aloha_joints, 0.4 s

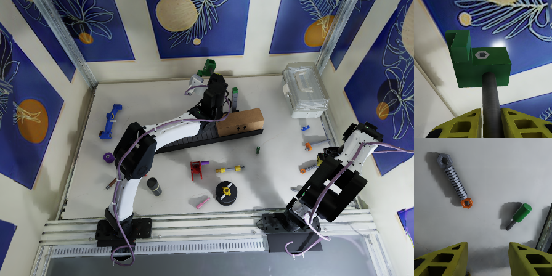R joints -45 76 57 -72 -10 44, 161 -425 120, 9 14 -99, -100 1 -9, 32. L joints -47 122 95 20 -45 -74, 495 -52 273, 100 -4 -9, 7 -35 93, 13. Camera -196 -23 941, 53 1 -85, -3 -100 -3
[-0.820, 2.126, 1.650, 0.353, -0.780, -1.287, 0.14, -0.787, 1.330, 0.989, -1.265, -0.179, 0.776, 0.34]

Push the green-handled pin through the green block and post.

[-0.820, 2.118, 1.645, 0.351, -0.780, -1.287, 0.00, -0.947, 1.289, 0.843, -1.241, -0.208, 0.841, 0.34]
